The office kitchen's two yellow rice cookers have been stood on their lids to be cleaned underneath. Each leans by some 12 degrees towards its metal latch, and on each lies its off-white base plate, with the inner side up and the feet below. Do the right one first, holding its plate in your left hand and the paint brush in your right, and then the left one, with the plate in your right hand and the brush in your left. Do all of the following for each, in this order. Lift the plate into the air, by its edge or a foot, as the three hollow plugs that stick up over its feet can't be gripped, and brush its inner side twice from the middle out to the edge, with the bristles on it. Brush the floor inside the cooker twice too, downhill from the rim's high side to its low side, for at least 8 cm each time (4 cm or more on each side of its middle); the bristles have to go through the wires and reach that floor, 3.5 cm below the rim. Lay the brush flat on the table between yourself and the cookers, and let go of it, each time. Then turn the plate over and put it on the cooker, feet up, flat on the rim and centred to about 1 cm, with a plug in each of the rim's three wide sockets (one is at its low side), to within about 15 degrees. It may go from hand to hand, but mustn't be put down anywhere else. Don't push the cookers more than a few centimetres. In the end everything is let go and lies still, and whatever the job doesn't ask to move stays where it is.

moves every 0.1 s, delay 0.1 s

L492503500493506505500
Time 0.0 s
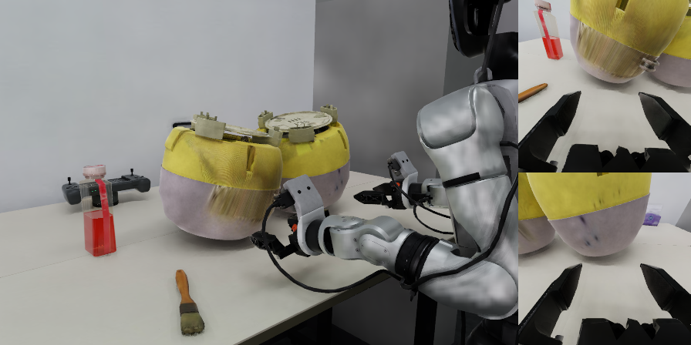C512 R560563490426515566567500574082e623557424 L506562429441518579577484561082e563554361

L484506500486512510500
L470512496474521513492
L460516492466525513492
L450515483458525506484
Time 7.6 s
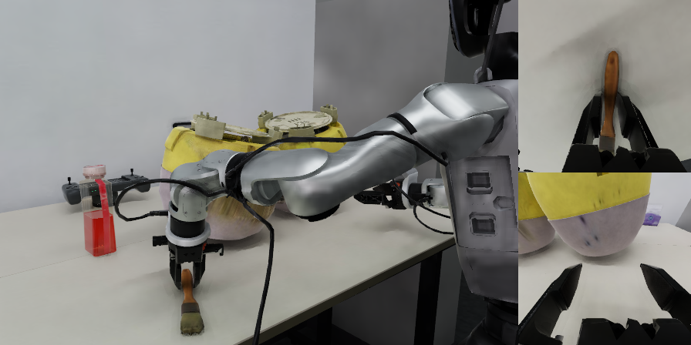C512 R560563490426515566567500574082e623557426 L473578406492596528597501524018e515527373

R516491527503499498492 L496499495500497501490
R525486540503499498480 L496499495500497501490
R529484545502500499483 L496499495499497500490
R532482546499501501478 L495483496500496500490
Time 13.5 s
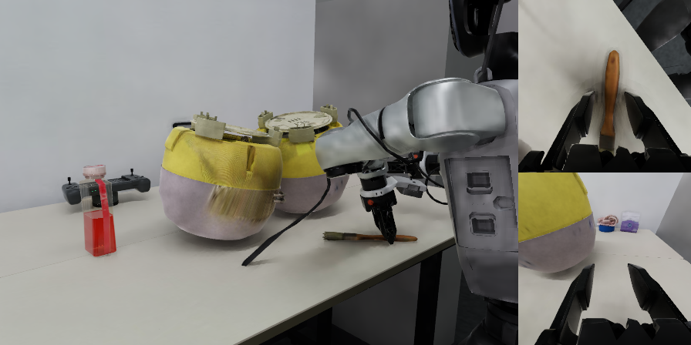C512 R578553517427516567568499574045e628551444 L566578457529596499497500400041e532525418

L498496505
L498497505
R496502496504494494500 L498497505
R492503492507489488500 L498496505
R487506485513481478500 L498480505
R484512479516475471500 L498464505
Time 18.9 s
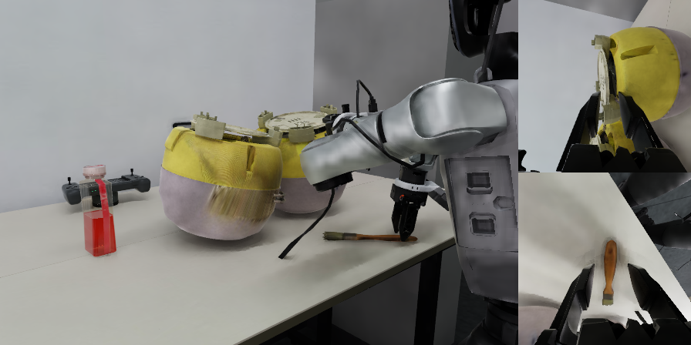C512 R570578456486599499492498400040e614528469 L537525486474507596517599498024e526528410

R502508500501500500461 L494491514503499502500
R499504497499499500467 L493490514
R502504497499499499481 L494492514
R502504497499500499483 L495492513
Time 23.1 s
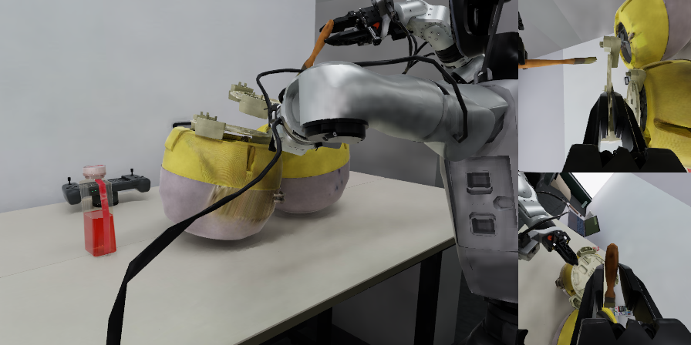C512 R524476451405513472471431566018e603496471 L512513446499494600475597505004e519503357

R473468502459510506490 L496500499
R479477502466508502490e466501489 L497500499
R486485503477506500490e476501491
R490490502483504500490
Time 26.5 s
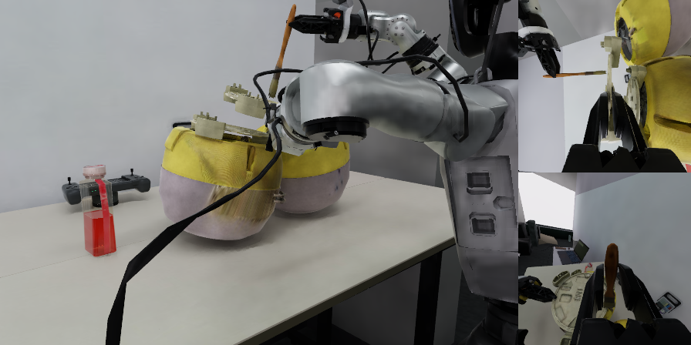C512 R513472469402498481482472594018e592499469 L511513445497494600475597505004e519503357

R499495443
R497505444
R497512458
R496517479
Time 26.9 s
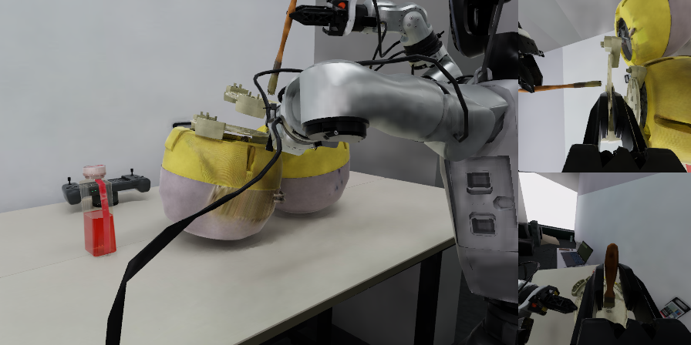C512 R512473451402498480481472594018e589500468 L511513445497494600475597505004e519503357

R496518492
R498510512
R500504523
R501502534 L502498500
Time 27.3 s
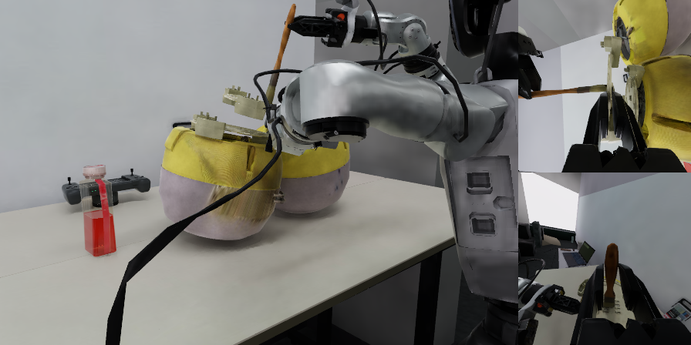C512 R512476451403497478480471594018e589504468 L511514445497495600475597504004e519503357

R501502540
R501502540
R501502540
R503492534
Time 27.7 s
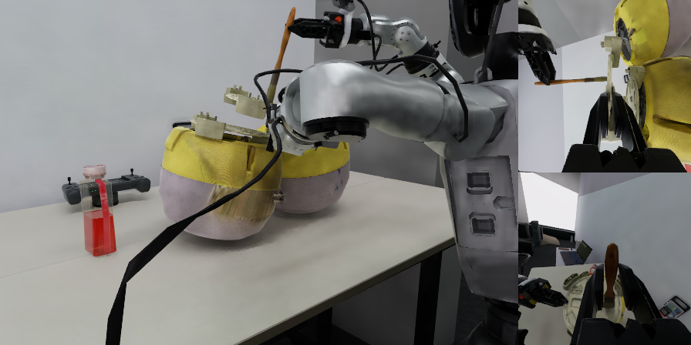C512 R512476465402497478480472594018e592502470 L511513445497495600475597505004e519503357

R505483527
R510481531502506498490
R513485538502511497490
R516506555498519493490
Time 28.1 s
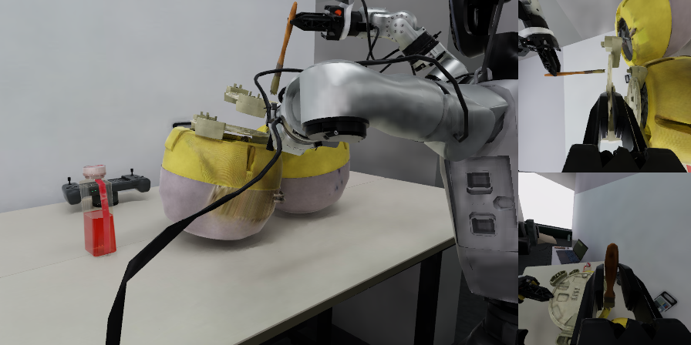C512 R515470476401499485486471595018e594498469 L511513445498493600475597506004e519503357

R517523566493523491490
R518531566492524491490
R518531561492524492490
R515525547494520494490
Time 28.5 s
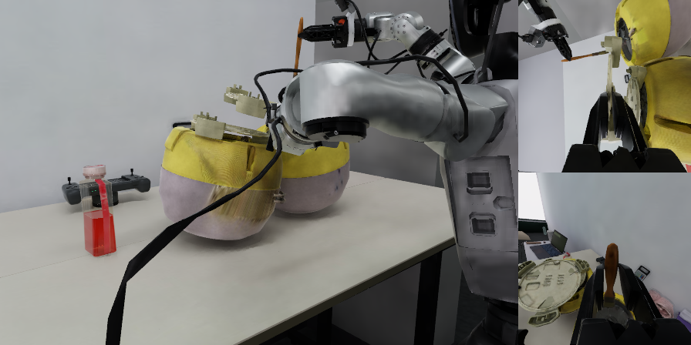C512 R522479499401509513511480597018e597497470 L511513445497494600475597505004e519503357

R512519535496515496490
R507510519499509497490
R504504509500504498490
R501501503
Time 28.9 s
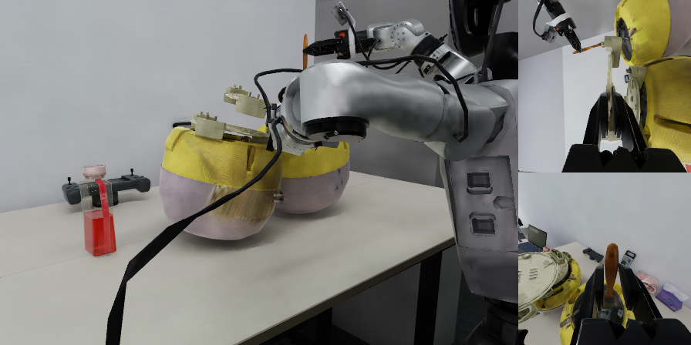C512 R525484507404514525523483596018e598498471 L511513445497494600475597505004e519503357

Re497503500
R500497499
R500497499
R500498499
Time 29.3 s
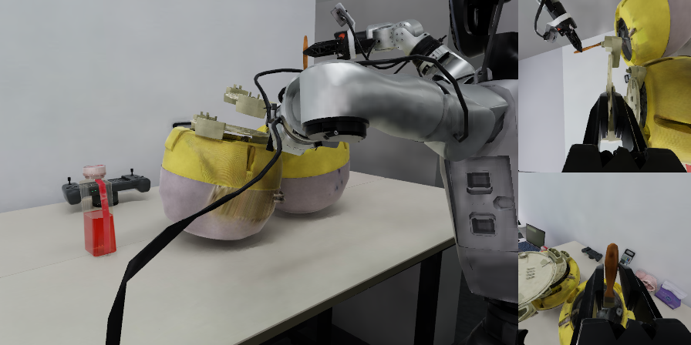C512 R525484508404514526524483596018e597498471 L511513445497494600475597505004e519503357

R499498498
R499499497
R499499497
R499498497
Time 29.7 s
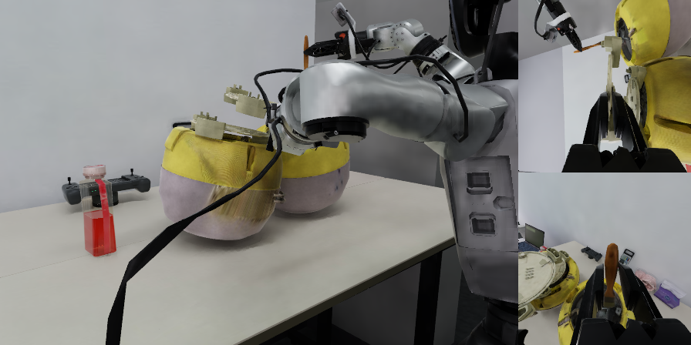C512 R525484508404514526523483596018e598498471 L511513445497494600475597505004e519503357

R499498498
R499498498
R504509508500498501490
R508520517498497502490
R507516515499498502490
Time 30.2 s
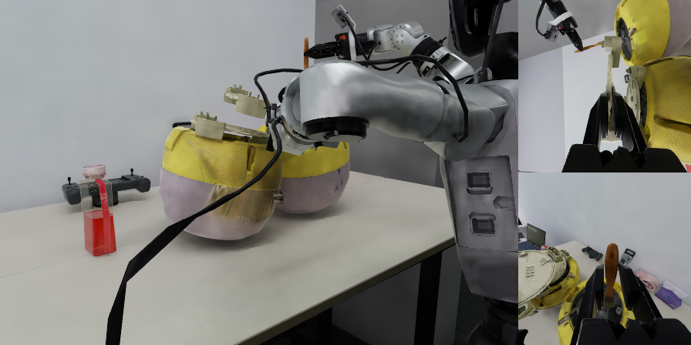C512 R526488511404515524522485596018e598500471 L511513445497494600475597505004e519503357

R507513512499499503490
R507515512498499504490
R506521510498499503490
R504519505
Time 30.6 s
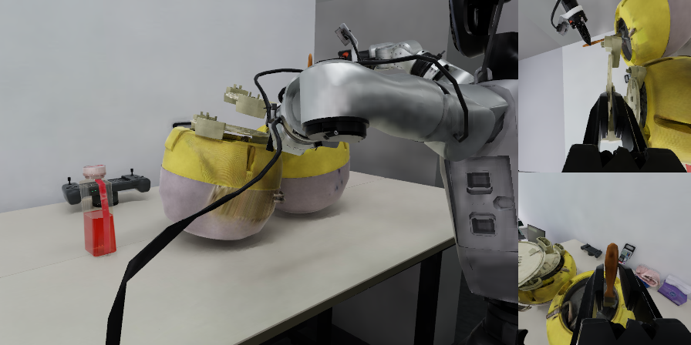C512 R529496516404513524522489597018e600505472 L511513445497494600475597505004e519503357

R498510495500499502490
R493509490497500500490
R490510486494500499490
R488511483493499499490
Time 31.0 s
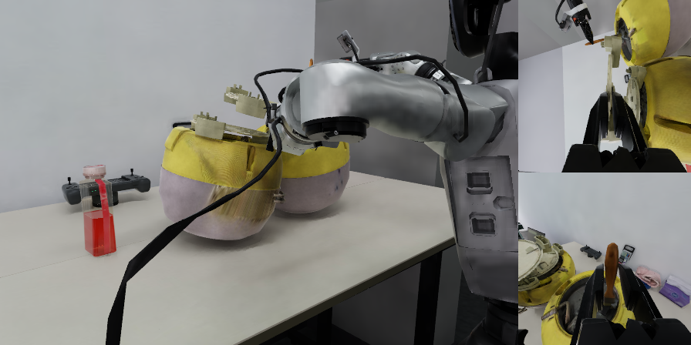C512 R528497514403509524523490597018e601508473 L511513445497494600475597505004e519503357

R488511483493498499490
R488510483494498499490
R489510484494499499490
R489510483494499499490
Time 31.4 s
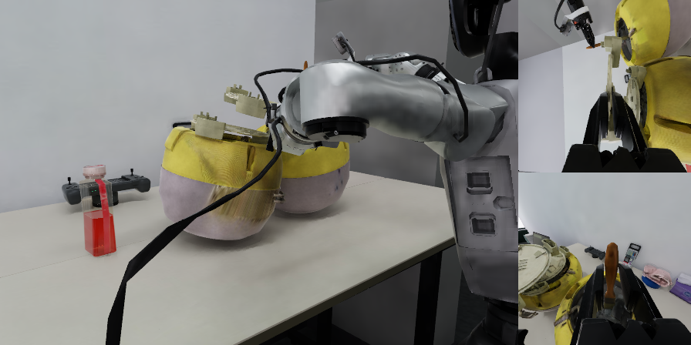C512 R525499510403510523523496597018e600510473 L511513445497494600475597505004e519503357

R489510483494499499490
R489510483493499499490
R489510484493499499490
R490510484494499499490
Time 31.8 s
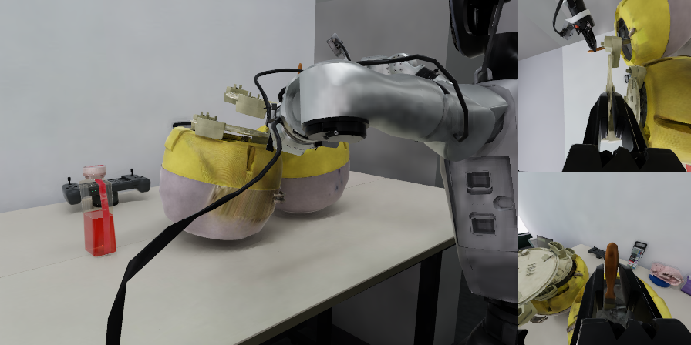C512 R521500505403510522523502597018e599513472 L511513445497494600475597505004e519503357

R490510484494499500490
R490510483494499499490
R492498485496498499490
R494486488498499498490
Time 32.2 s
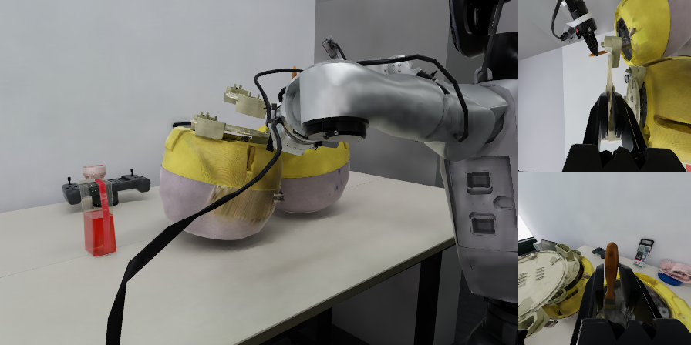C512 R518502500403511521522508597018e597513471 L511513445497494600475597505004e519503357

R504477502504499498490
R513472515510500498490
R521481528513500497490
R522488531513500497490
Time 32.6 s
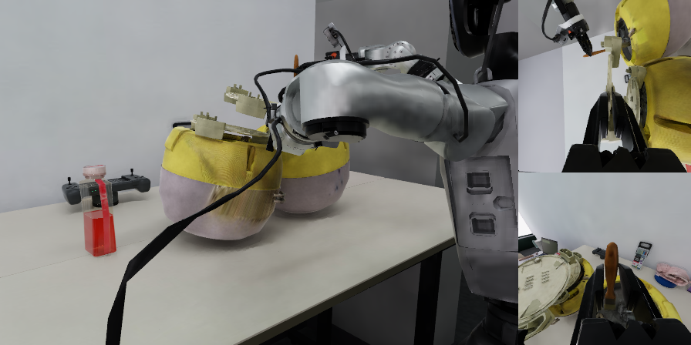C512 R521494504403512522522500598018e597508472 L511513445497494600475597505004e519503357

R514494520508500498490
R513499520507499499490
R516502524507499499490
R515501522506500500490
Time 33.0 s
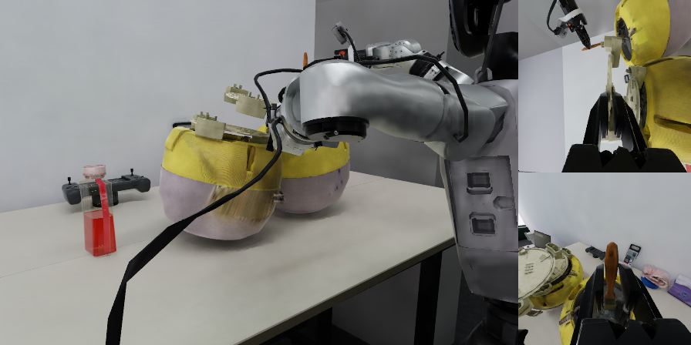C512 R527494513403512523522492597018e600505472 L511513445497494600475597505004e519503357

R508509512504500500490
R502517503
R498515497501500500490
R494509490498500500490
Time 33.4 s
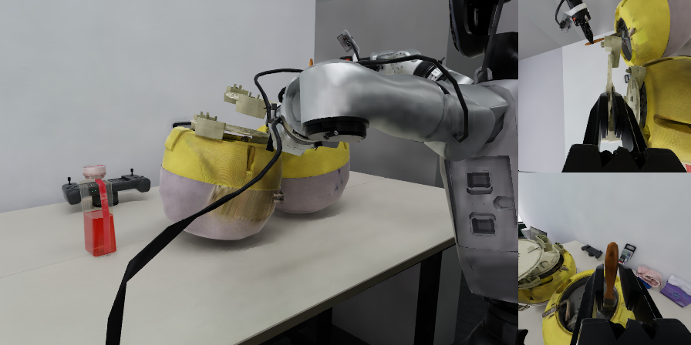C512 R529497516403509523521488597018e601507473 L511513445497494600475597505004e519503357

R491510487494500499490
R489511484493499499490
R488511483493499499490
R488511483493499499490
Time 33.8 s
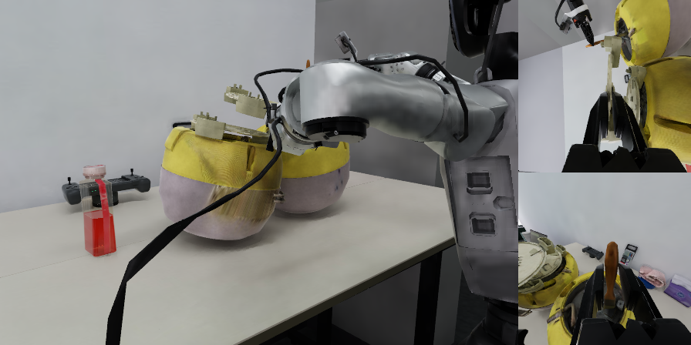C512 R527498512403509524523493597018e601509473 L511513445497494600475597505004e519503357

R488511482493498499490
R488511483493498499490
R489511483494499499490
R489511483494499499490
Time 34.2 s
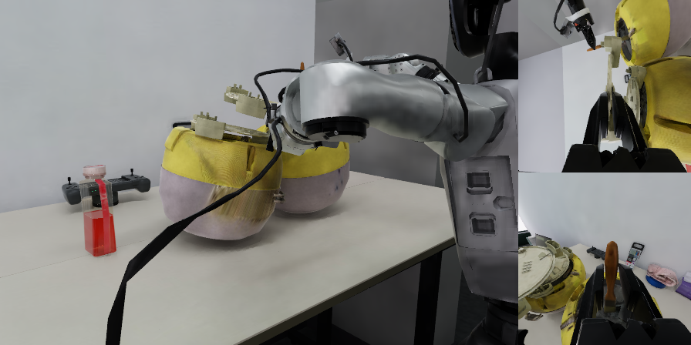C512 R523500507403510523523499597018e600512472 L511513445497494600475597505004e519503357

R489510483494499499490
R489511483493499499490
R489511483493499499490
R490511482494499499490
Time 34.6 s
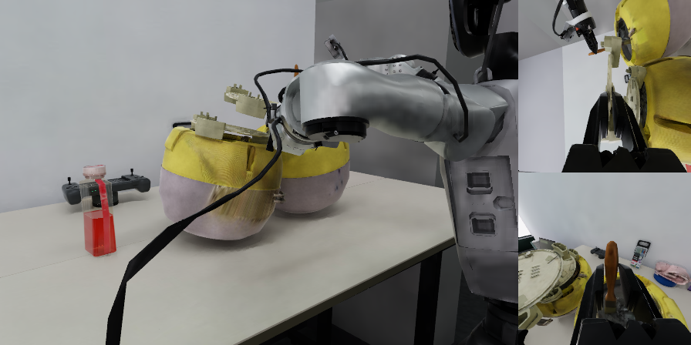C512 R519501502403510522523505597018e597513472 L511513445497494600475597505004e519503357

R492497485496499498490
R495482488498499498490e487488497
R495464488505499496490e485472496
R495452488513500494490
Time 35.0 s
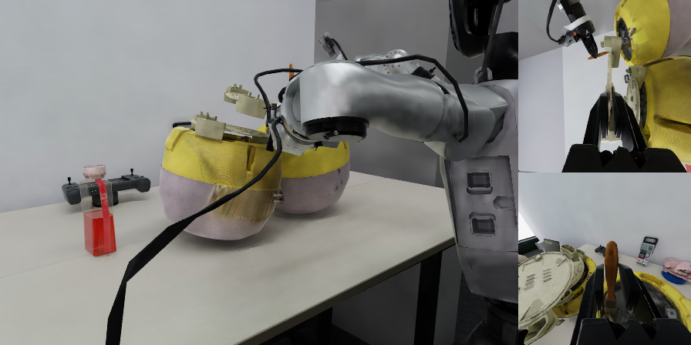C512 R516496497403512520521507597018e594511471 L511513445497494600475597505004e519503357

R498469493511501494490
R499493499505502495490
R500504502
hold
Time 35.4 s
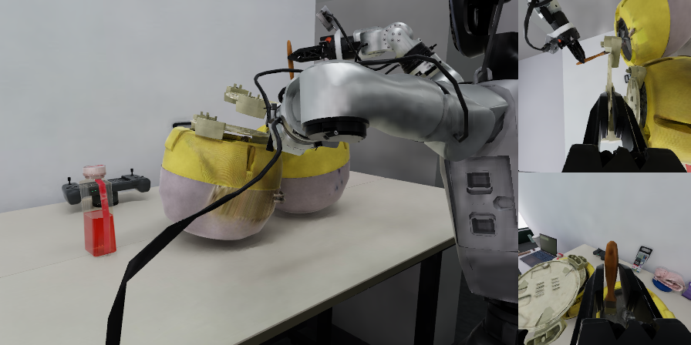C512 R516489495404515522522498597018e591503470 L511513445497494600475597505004e519503357

hold
R500498499
R500498499
R500498499
R500498499
R500498499
R500497499
R500497498
R500497498
R505497485505493496490
R510496472508487492490
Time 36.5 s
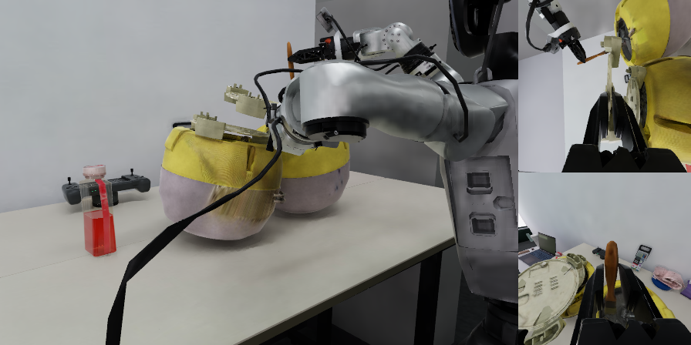C512 R516489495404517522521496598018e593502470 L511513445497494600475597505004e519503357

R519503452513478483490
R525513439515473476490
R531531436514471469490
R533546437512472466490
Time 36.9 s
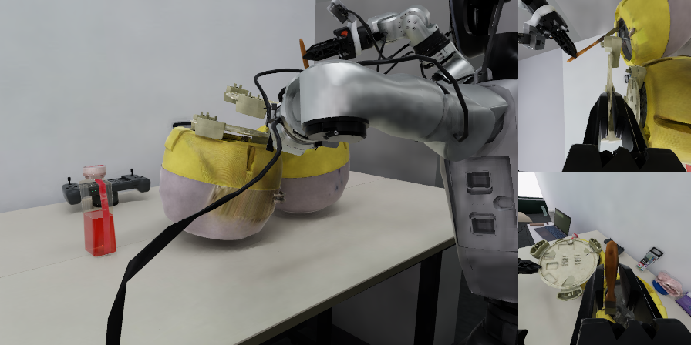C512 R525490478407538499490477597018e598497470 L511513445497494600475597505004e519503357

R533558444510475464490
R532562448510476465490
R529566455513476466490
R528569460515475466490
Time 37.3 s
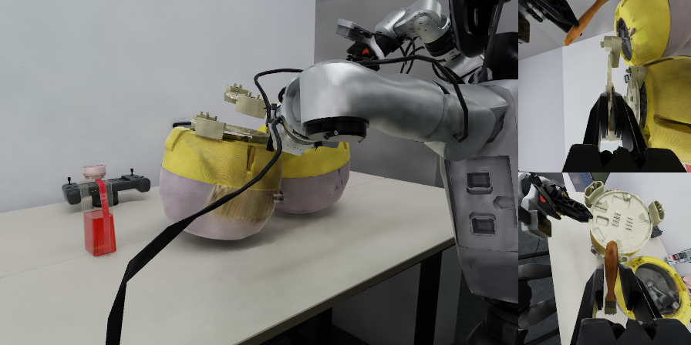C512 R536510459435573482451477584018e600493470 L511513445497494600475597505004e519503357

R526571466518474468490
R524571471520473470490
R522574480519474473490
R519575486518475475490
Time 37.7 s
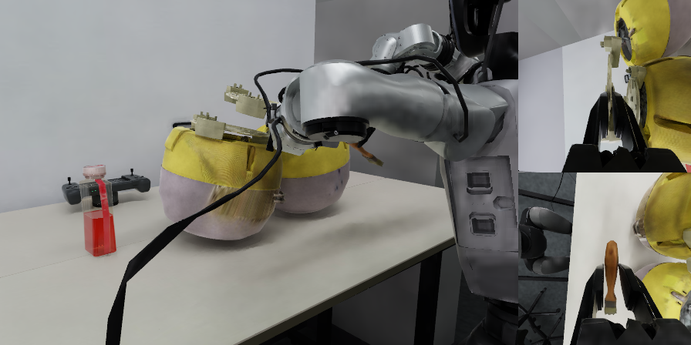C512 R545536447474595485419486557018e594494468 L511513445497494600475597505004e519503357

R516575494516478479490
R514575499516480481490
R510565504513485488490
R506556504510489493490
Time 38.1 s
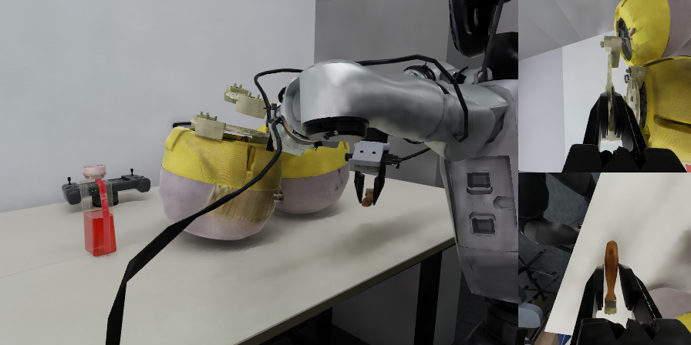C512 R551562443500600499405501530018e584501465 L511513445497494600475597505004e519503357

R502542505505496498490
R499532503
R497518504
R497508502
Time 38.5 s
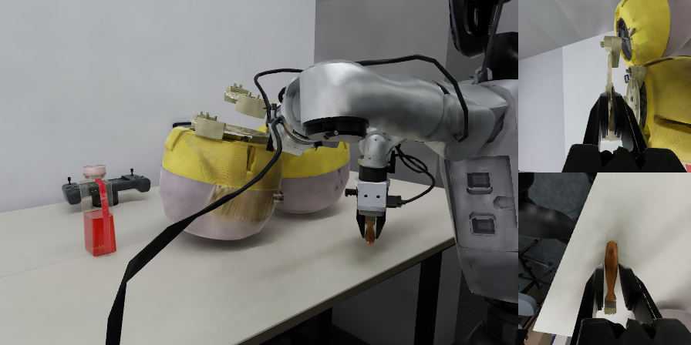C512 R552574444503600503404502526018e581508463 L511513445497494600475597505004e519503357

R497502501
hold
hold
hold
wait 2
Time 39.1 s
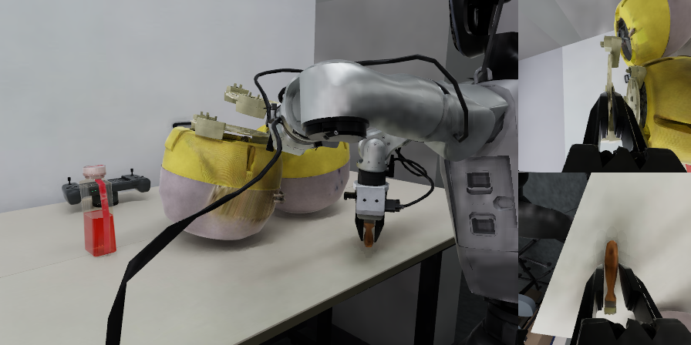C512 R552574445502600504404501527018e580509463 L511513445497494600475597505004e519503357

hold
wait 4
R499507500501499500490
R499514501
R499512502502499500525
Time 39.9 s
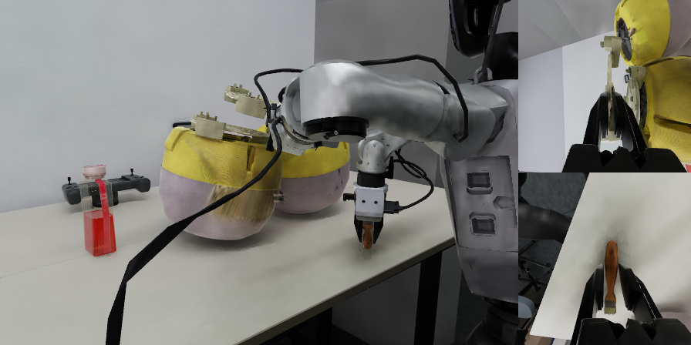C512 R551576444502600504403501526018e580510463 L511513445497494600475597505004e519503357

R500506503501499500525
R500502502501499500519
hold
hold
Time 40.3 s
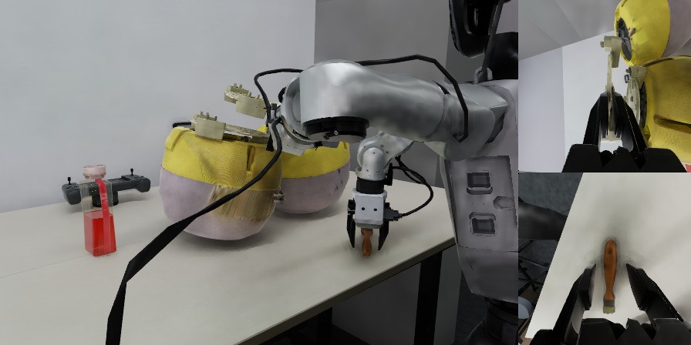C512 R551578444501600505403500525041e580511463 L511513445497494600475597505004e519503357

hold
hold
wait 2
R501485500
R500469500
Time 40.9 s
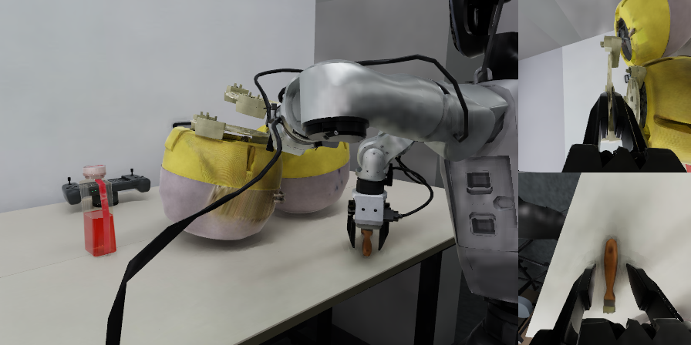C512 R551577445501600506403499525041e581509463 L511513445497494600475597505004e519503357

R495451497494499504500 L496494503496499494497
R491444495489498508500 L493489506492499489497
R482436494485489518509 L490479506488498480497
R475431491484480526509 L489475504485498475497
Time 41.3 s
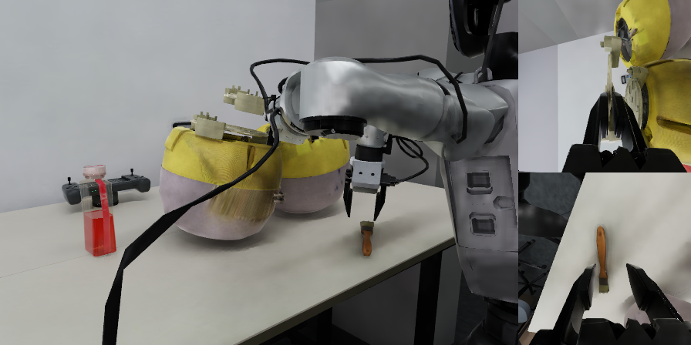C512 R547558447490599498404491525045e588500466 L510510447496503600486599497004e519501357

R475427492493471532514 L491471498485500470497
R475425493502467537510 L494470493486503467497
R480428496513466537512 L497468487489506466497
R483431499520468537508 L500466484492509465497
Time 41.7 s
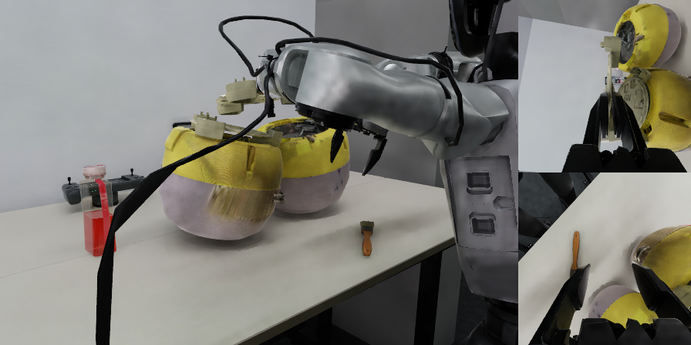C512 R539534447455588485412454494061e602493470 L507500445502522598521595478004e519499358

R487435500527471535510 L502468482495511467497
R490438501531474534507e521498500 L503470481498512470497
R493440503535478532510e518498499 L503476483500511477497
R494440505537482532507 L503479485502509482497
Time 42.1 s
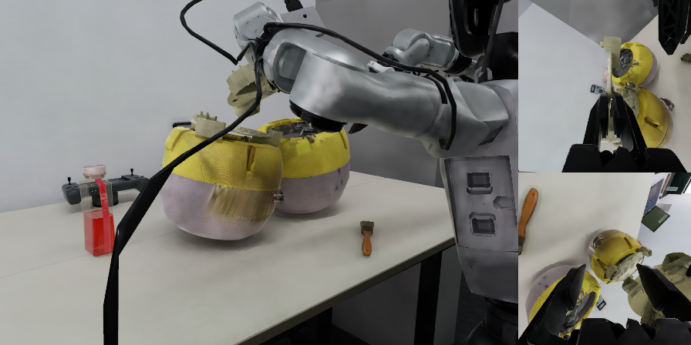C512 R535512448426567493445433450074e611491470 L507491440522524595549581468004e518500359

R497442507538486530500 L502486491502506490497
R499444506538489528500 L501491496502503495497
R500452507533493524500 L501495499
R500458507529496520500 L501496499
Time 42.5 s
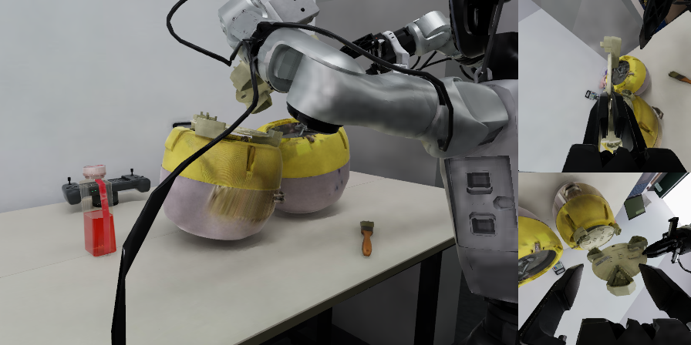C512 R534493451407538504476450417077e616490469 L508489438528521594555577466004e518500360

R501468506521498515500 L501496499
R501475505515499511500 L501496499
R501485504508500506500 L501496499
R500492503503500503500 L501496499
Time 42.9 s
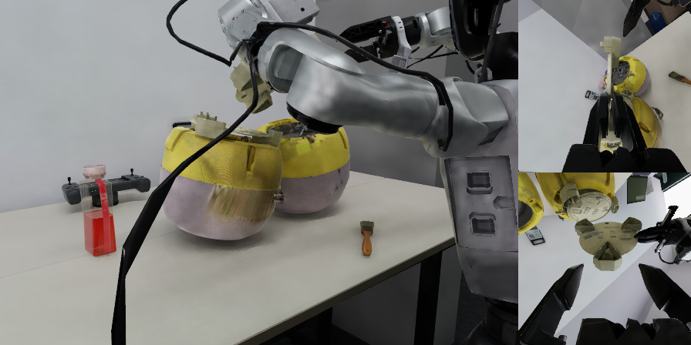C512 R534485452403523508484466407077e618489468 L508489438529521594555576466004e517500360

R500495503 L501496499
R500496503 L501496499
R500497503 L500497499
R500497503 L500498499
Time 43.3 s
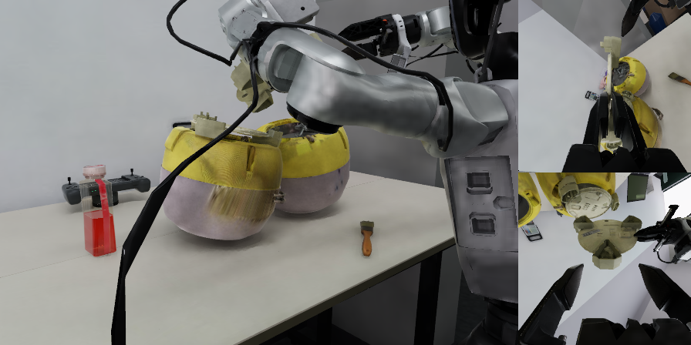C512 R534485452403523508485466407077e618489468 L508488437529520594555576466004e518500360

R500497503
R500497503
R500497503
R500497503
